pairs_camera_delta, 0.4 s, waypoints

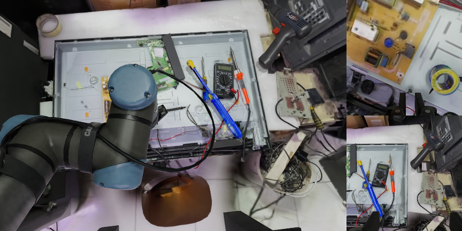R 365 -36 275, -10 -28 96, 99 -9 8, 87. L -81 31 615, -5 23 97, 86 -49 16, 15. Camera 708, 5 -23 -97

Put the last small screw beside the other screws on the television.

L: position x=-1 y=+6 z=+27 rotation rx=-0.1 ry=+0.0 rz=+0.0
